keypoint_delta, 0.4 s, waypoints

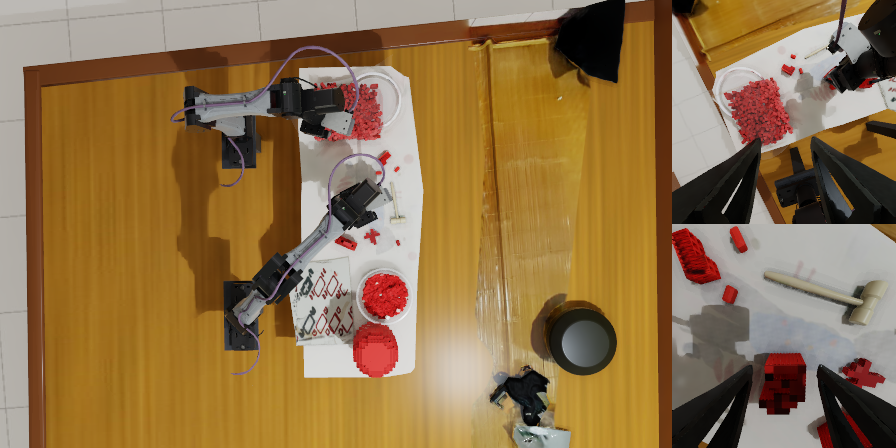R 12 1954 57, 25 96 13, 45 1 -89, 64. L -77 1734 260, 35 93 -13, -29 -2 -96, 50. Camera 1996, -4 100 0, 100 4 0

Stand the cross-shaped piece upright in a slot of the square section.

R501518503496504489492502497 L500500500501500504499500496
